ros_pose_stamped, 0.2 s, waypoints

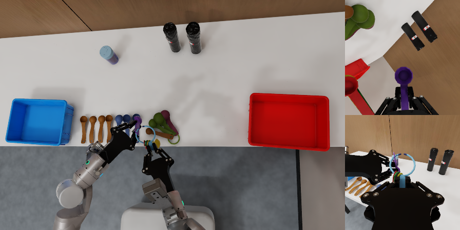R 473 -43 199, 89 39 -24, 40 -91 -1, 11. L 542 14 178, 75 -59 -31, 65 52 56, 12. Camera 447 -216 861, 18 17 -97, 1 -99 -17
right_pose: {position: {x: 0.4729, y: -0.0431, z: 0.1989}, orientation: {x: -0.770, y: -0.161, z: -0.604, w: 0.129}}
right_gripper: {position: 0.0110}
left_pose: {position: {x: 0.5416, y: 0.0141, z: 0.1782}, orientation: {x: 0.492, y: 0.644, z: -0.009, w: 0.585}}
left_gripper: {position: 0.0124}

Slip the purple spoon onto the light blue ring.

right_pose: {position: {x: 0.4728, y: -0.0430, z: 0.1988}, orientation: {x: -0.770, y: -0.160, z: -0.604, w: 0.129}}
right_gripper: {position: 0.0000}
left_pose: {position: {x: 0.5406, y: 0.0162, z: 0.1757}, orientation: {x: 0.493, y: 0.646, z: -0.010, w: 0.583}}
left_gripper: {position: 0.0006}
